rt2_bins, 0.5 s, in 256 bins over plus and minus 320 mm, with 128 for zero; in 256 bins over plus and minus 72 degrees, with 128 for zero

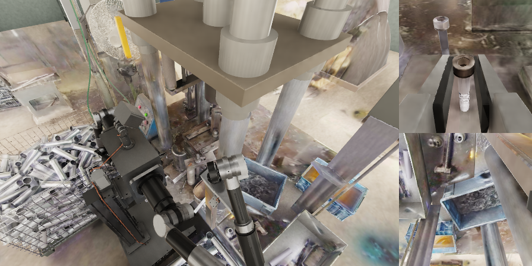R 179 -488 547, 29 1 -96, -1 100 1, 82. L 247 186 57, 93 6 -36, 6 -100 -1, 12. Camera -87 -676 1238, 42 54 -73, 79 -61 0

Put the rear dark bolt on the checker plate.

0 128 128 128 128 128 128 1 129 128 129 128 127 128 151
